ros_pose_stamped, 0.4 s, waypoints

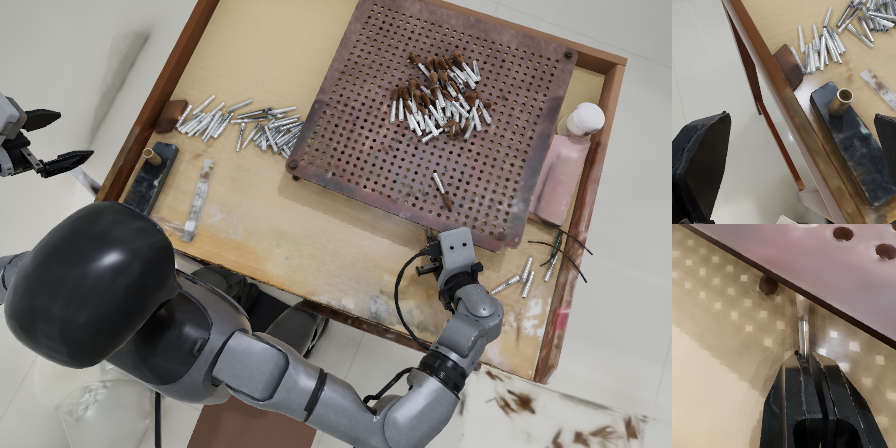R 291 -292 13, 58 52 -63, 66 -75 -1, 4. L 162 285 139, 77 -29 -57, -34 -94 1, 80. Camera 87 -193 749, 21 9 -97, 44 -90 1
right_pose: {position: {x: 0.2907, y: -0.2917, z: 0.0127}, orientation: {x: -0.845, y: -0.315, z: -0.402, w: 0.157}}
right_gripper: {position: 0.0037}
left_pose: {position: {x: 0.1616, y: 0.2850, z: 0.1388}, orientation: {x: 0.874, y: -0.151, z: 0.454, w: 0.085}}
left_gripper: {position: 0.0798}

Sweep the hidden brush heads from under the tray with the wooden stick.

right_pose: {position: {x: 0.2713, y: -0.2703, z: 0.0112}, orientation: {x: -0.802, y: -0.420, z: -0.373, w: 0.205}}
right_gripper: {position: 0.0000}
left_pose: {position: {x: 0.1616, y: 0.2851, z: 0.1390}, orientation: {x: 0.874, y: -0.151, z: 0.454, w: 0.085}}
